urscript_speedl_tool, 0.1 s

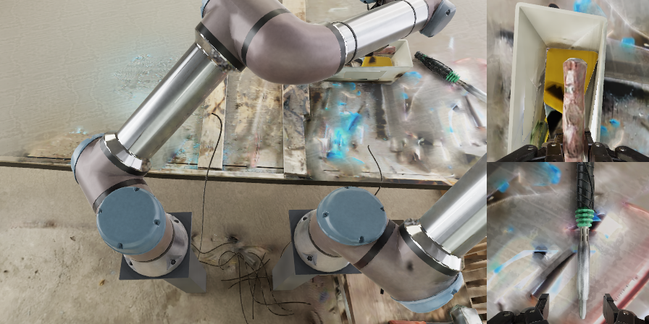R 797 704 648, -1 100 0, 73 1 68, 62. L 407 731 775, -2 100 -1, 8 0 -100, 25. Camera 840, 1 89 45, 100 -2 0

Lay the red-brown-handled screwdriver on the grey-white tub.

speedl(in_tool([0.000, 0.000, 0.000, 0.00, 0.00, 0.00]), a=5) # right
rq_move(73) # right
speedl(in_tool([0.015, -0.002, 0.080, -0.01, -0.17, -0.04]), a=5) # left
rq_move(255) # left
